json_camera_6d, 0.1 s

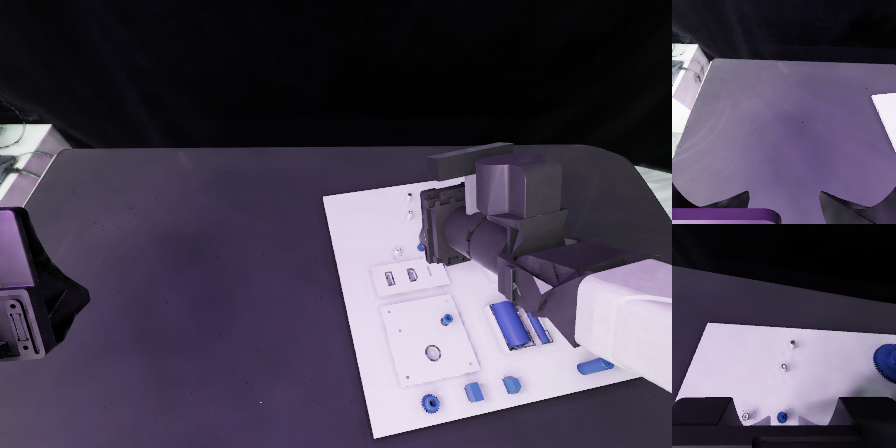R 150 22 508, -20 -27 94, 97 -22 14, 28. L -262 69 282, -9 -24 97, 100 -6 8, 73. Camera 491, 1 -55 -84
{"right": {"position": [0.150, 0.022, 0.508], "rotation": [-0.167, -0.939, -0.301, 0.966, -0.217, 0.143], "gripper": 0.028}, "left": {"position": [-0.262, 0.069, 0.282], "rotation": [-0.036, -0.968, -0.247, 0.995, -0.057, 0.079], "gripper": 0.073}}

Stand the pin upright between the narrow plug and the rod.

{"right": {"position": [0.146, 0.026, 0.516], "rotation": [-0.156, -0.939, -0.308, 0.966, -0.210, 0.153], "gripper": 0.028}, "left": {"position": [-0.262, 0.069, 0.282], "rotation": [-0.036, -0.969, -0.245, 0.995, -0.057, 0.081], "gripper": 0.074}}
